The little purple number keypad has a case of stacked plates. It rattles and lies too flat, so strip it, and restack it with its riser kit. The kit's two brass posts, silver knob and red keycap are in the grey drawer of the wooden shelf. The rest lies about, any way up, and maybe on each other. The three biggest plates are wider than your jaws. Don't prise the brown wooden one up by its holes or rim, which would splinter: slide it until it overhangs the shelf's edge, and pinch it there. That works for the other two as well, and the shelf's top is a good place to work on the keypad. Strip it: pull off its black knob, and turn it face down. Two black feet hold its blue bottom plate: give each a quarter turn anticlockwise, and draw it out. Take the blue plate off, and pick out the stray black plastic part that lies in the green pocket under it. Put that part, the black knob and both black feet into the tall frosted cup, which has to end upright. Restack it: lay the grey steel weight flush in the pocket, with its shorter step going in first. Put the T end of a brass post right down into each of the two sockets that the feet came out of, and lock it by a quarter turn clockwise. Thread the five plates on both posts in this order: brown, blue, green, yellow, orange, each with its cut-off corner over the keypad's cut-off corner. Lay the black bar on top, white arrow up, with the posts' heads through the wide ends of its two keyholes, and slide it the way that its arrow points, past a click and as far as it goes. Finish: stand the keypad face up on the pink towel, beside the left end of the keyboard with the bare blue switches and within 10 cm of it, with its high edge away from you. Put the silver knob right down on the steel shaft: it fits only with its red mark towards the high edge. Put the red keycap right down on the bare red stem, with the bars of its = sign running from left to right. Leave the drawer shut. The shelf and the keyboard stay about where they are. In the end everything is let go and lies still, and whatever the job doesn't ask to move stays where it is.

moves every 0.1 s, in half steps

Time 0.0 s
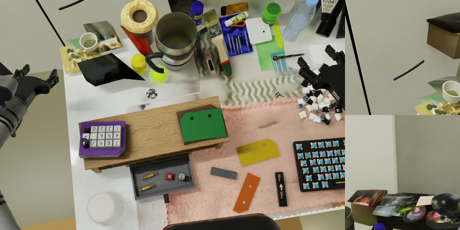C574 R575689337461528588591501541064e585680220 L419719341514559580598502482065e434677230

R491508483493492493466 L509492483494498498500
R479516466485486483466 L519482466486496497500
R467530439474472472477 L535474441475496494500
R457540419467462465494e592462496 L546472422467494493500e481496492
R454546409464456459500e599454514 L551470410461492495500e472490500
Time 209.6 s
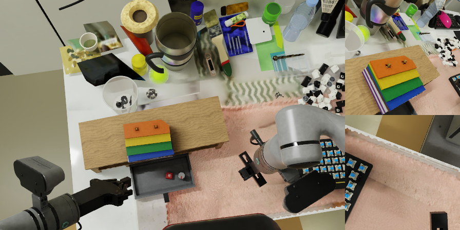C574 R544720280499600501414500448019e597632284 L477700272566564539575446462000e422602266

R407446536502450502490
R404450534502448502490
R405454536502448500490
R403458536502448500490
R402460534502446500490
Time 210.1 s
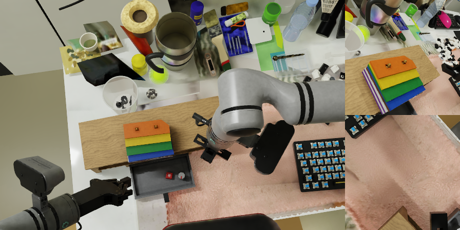C574 R518707291498600502453501412019e572623291 L477700272566564539575446462000e422602266

R400466532502446500490
R398472532502446500490
R396480533502444500490
R396484533502444500490
R416502523500456500490
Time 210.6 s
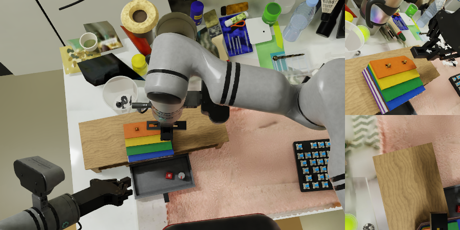C574 R493701302497600503503503400019e548619288 L477700272566564539575446462000e422602266

R433518514500468502490
R464532503500482500490
R486538497
R498524496
R500508498
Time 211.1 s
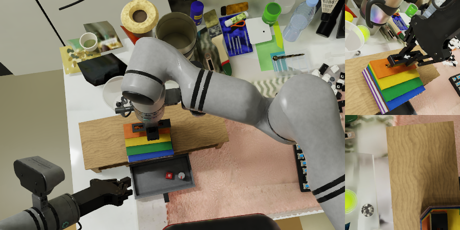C574 R487708302497600503514503401019e540623285 L477700272566564539575446462000e423602266

hold
hold
R498508500500500504490 L495498510506510505500
R500514502 L490496523513520509500
R502514504 L481498542521538514500
R500512502 L476504552528550520500
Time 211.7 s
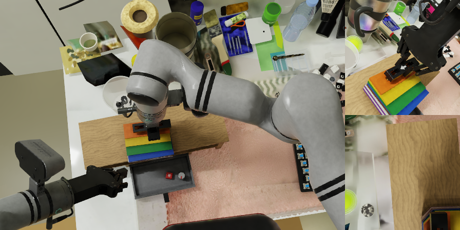C574 R487710303495600503514504401019e541624285 L474700278568565533570457443000e426599267

R500512500 L473516564538562523500
R500512500 L471528567540568523500e513516513
R498508500 L471542565540568519500e501546516
R500502498 L469554561537566515500
L480560544529554510500
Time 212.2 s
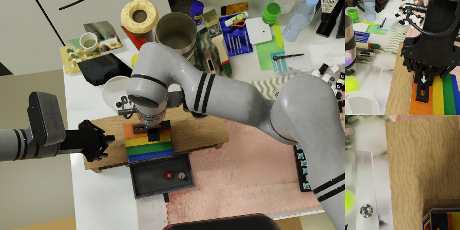C574 R487712303495600503514504401019e541625285 L466708295570569518531493405000e430605271

L492560531523542506500
L513552511510522501500
L532542499500506500500
L530530498
L518520501
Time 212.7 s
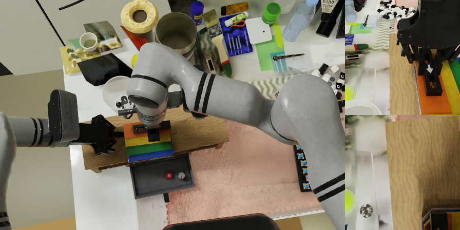C574 R487712303495600503514504401019e541625285 L470720300571569512513503401000e432618273

L508510499
L502504498
hold
hold
R494500500
R488500499
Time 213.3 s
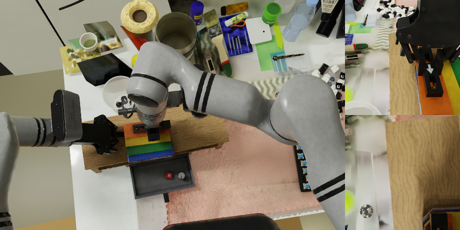C574 R486712303495600503514504401019e540625285 L471721300571569512513503401000e433618274

R484500497
R482500495
R482500495
R479500494
R480500496
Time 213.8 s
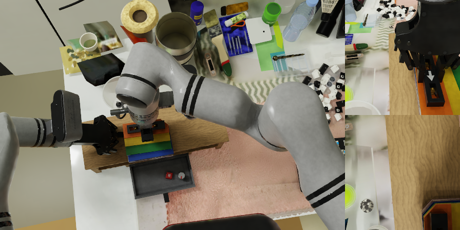C574 R483712303496600503514504401019e536625283 L471721300571569512513503401000e432618273

R480500496
R486502495
R488502495
R488502497
R488502495
R488502495
R488500495
R488500495
R488502495
R488502497
R488500497
R488502495
R488502495
R488502495
R494502497
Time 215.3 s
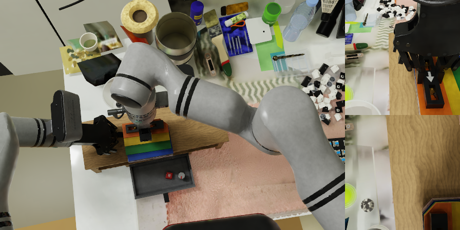C574 R483711303497600503514504401019e534624282 L471721300571569512513503401000e432618273

R500502498
R502502500
hold
hold
hold
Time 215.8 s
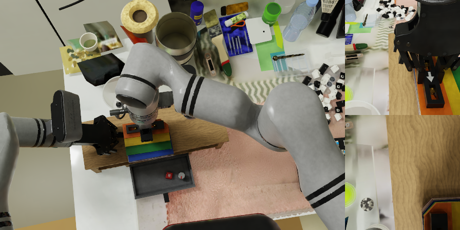C574 R483712303495600503514504401019e536625283 L471721300571569512513503401000e432618273

hold
R498500498500500502514 L488488499
R498500498500500502514 L476476498
R500484498500500502512 L470468498
R502466500 L472462498500500504500
R508458501498506504500 L486442501497500518500
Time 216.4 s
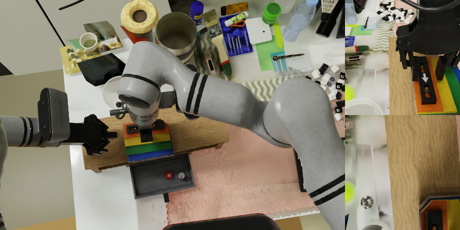C574 R483709302494600503514504401031e538623284 L466715299571569511513503401000e431614273

R512456499499512510500 L500424504496498528500
R524466496496526524500 L515404515498500544500
R534474495493538537500 L515398515497500558500
R544480498488548545500 L524420520499504560500e669394436
R548482500482552550500 L523456514497506560500e667454438
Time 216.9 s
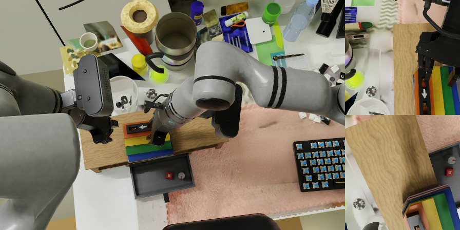C574 R487701298469595501486497401031e565626291 L469695300538592508517501401000e461581265

R550486496476550550500 L514494505496506550500
R550490496472550548500e659584435 L510514505499508538500
R552494494466548549500e641590408 L500514504500504522500
R551498490462546549500 L498504504501502508500
R551500490456542550500 L494500504
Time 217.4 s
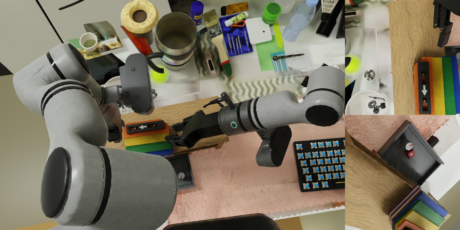C574 R499697295426568500457453423031e605647271 L472695300512599504514503401000e483583259

R547500488452538550500 L494498504
R547504488446534549500 L496498504
R545504484442530551500 L496498502
R543504482440524551500 L496498502
R541504483440518551500 L496500504
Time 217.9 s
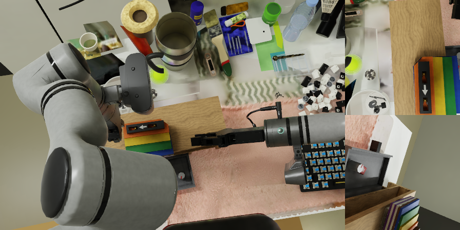C574 R512698292404528498474409468031e610663247 L472695300511599504514503401000e483583259

R535504485447512544500e454546480 L496500504
R529504488455506540500e450538502 L496498502
R517502489468502531500 L496498502
R511502493478500522500 L496500502
R504498498489498511500 L496500502
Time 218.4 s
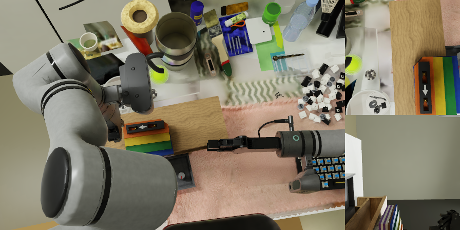C574 R518700289400501499499400499031e601670247 L472695300511599504514503401000e483583259

L496498502
R498496500 L496498502
L496500502
L496500502
L496498502
L496498502
L496500502
L496500502
L496498502
L496498502
L496500502
L496500502
L510512505500500500532
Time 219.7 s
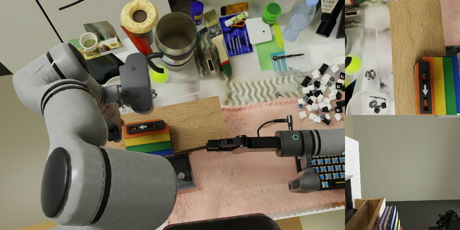C574 R518700289400500498500400500031e600670248 L472696300511599504514503401003e483584259

L525524506500500500532
L541540509500500502525
L551550512500500502507
L543552511
L527548508
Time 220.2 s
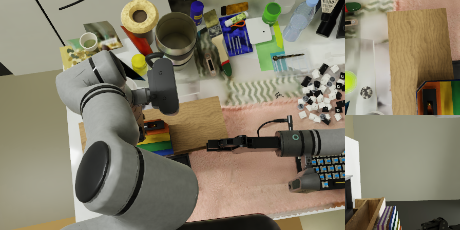C574 R518700289400500498500400500031e600670248 L483706302511599504514502401031e488591260

L510538505
L502530502
L498516504
L498506504
L498500504
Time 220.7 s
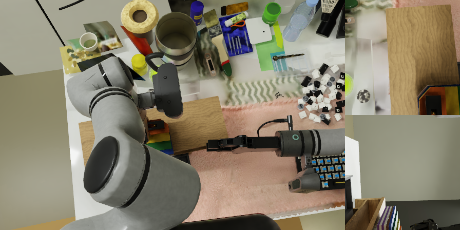C574 R518700289400500498500400500031e600670248 L484711302511599504514502401031e489595262

hold
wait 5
L500500502500500502468
L500500502500500502468
L500500500500500500480
L500500500500500500482
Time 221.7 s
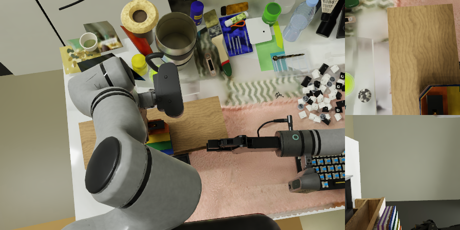C574 R518700289400500498500400500031e600670248 L484711303511599504514502401018e489595262

L500500500500500500482
L500500500500500500482
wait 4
R509482507498502504533 L500490500
R517464515499502510533 L500480500
R528442528497502516522 L498466500
R535428535495502518506 L498456502
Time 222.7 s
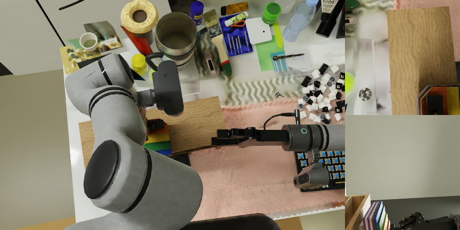C574 R522691293400491499509400502063e600669251 L484707302510599504514502401018e489593261

R537420537498504520500 L500448502
R537420537498504520500 L500444502500500500490
R531436530497502516500 L506450496488484497490
R522452522499500512500 L511456491475470494490
R511476511498500506500e493500509 L513458483467460489490
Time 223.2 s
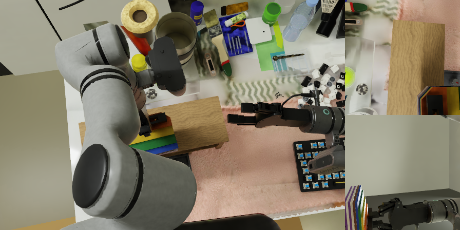C574 R529674301403477502523403504063e600666256 L486695301514599494530490405018e486590261

R504492504e494504498 L510456475461450485490
R498502496 L514456473458446479490
L514458473460444473490
L516460475463442467490
L518460478467442465490
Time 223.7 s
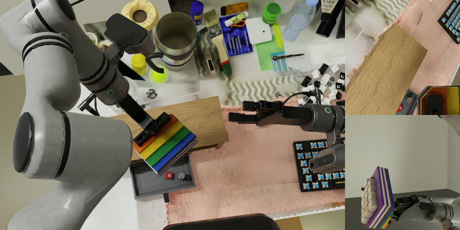C574 R529674301403476502524403504063e600667256 L489684295543586475564451441018e470593270

L520462478471442460490
L522462478472442458490e422480502
L522464480478440454490e417478497
L519466484484440453490
L517470485488440453490
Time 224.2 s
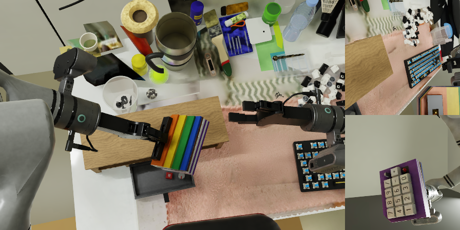C574 R529674301403476502524403504063e600667256 L495677289582557493556418487018e451590270

L519470486494440450490
L515478491496446454490
L509484493499452460490
L507488493500464470490e432552498
L505490494500474478490e448546496
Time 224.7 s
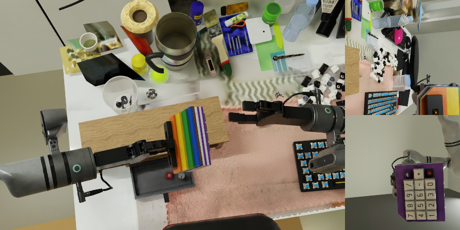C574 R529674301403476502524403504063e600667256 L498674285592528528528404504018e433599270

L502492500501486488490
L502494500500496494490
L504490502
L504488502
L504488502
L504490502
L504490502
L504490500
L504490500
L504490502
L504490502
L506488500
L506488500
R489500491500500502500 L504490500
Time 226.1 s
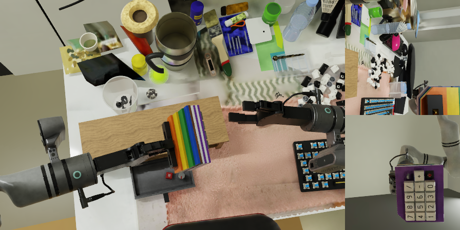C574 R529674301403476502524403504063e599667255 L498674285591526532526404505018e430602270

R478500480500500504500 L504490502
R463500465501502508500 L504490502
R452500456499502510500 L504490502
R448500450499502512500 L504490500
R448500452499502512500 L504488500
